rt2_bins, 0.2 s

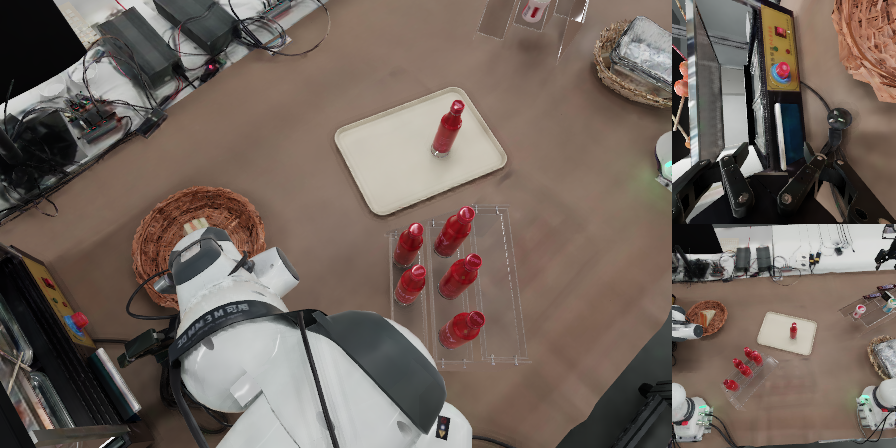R 454 217 130, 25 88 -40, -11 -39 -92, 84. Camera 147 10 1018, 28 -26 -92, -66 -75 0

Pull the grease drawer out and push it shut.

0 127 129 127 129 126 129 0
